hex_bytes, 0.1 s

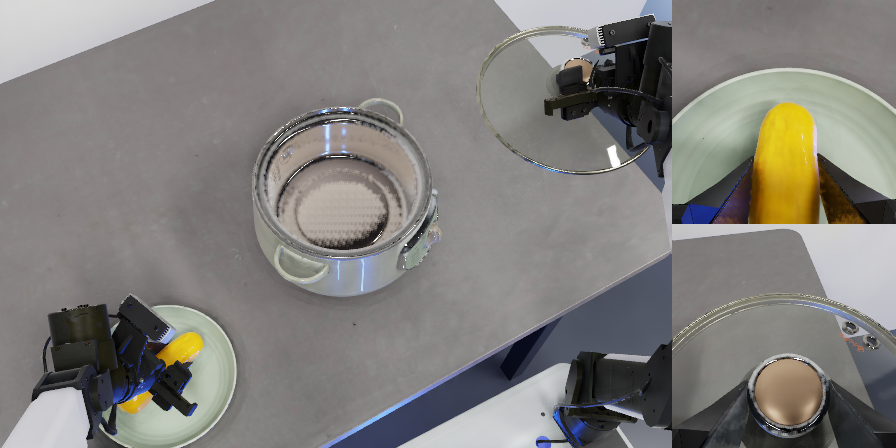R 299 743 608, -23 61 76, 96 2 28, 46. L -211 958 320, 33 82 47, 78 4 -63, 37. Camera 995, 0 88 48, 100 0 0

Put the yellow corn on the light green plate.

800800800800800800FFF7EB800820800807807FFF
